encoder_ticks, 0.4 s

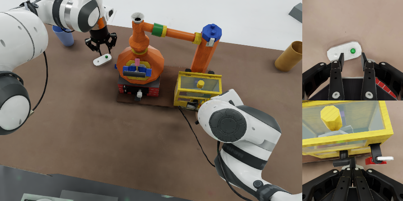R joints 35 -6 -5 -142 -50 157 78, 484 -130 103, 54 -1 -84, -5 -100 -2, 0. L joints -10 35 -1 -82 1 117 -36, 713 328 54, 0 0 -100, 47 -88 0, 40. Camera 140 4 763, 45 8 -89, 19 -98 1
2451,1979,1993,429,1478,3833,2936,0,1939,2442,2036,1120,2058,3377,1642,40

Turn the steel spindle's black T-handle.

2448,1995,1991,428,1451,3846,2963,0,1939,2442,2036,1120,2058,3377,1642,40
